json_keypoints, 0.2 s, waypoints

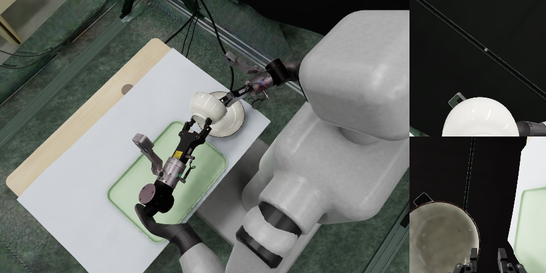R 311 -29 153, 30 95 7, 12 3 -99, 25. L 298 61 222, 24 -97 -2, -75 -20 63, 56. Camera 79 296 1100, 19 -23 -95, -75 -66 0
{"right": {"points": [274.9, -143.3, 145.0, 308.5, -30.1, 175.5, 314.0, -28.5, 131.3]}, "left": {"points": [269.5, 178.0, 224.2, 269.4, 54.0, 245.6, 326.6, 69.0, 197.8]}}

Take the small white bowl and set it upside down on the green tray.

{"right": {"points": [283.2, -171.2, 141.6, 304.6, -51.1, 134.8, 314.0, -63.9, 92.0]}, "left": {"points": [270.2, 178.6, 224.8, 285.8, 58.7, 232.9, 311.8, 65.6, 211.1]}}
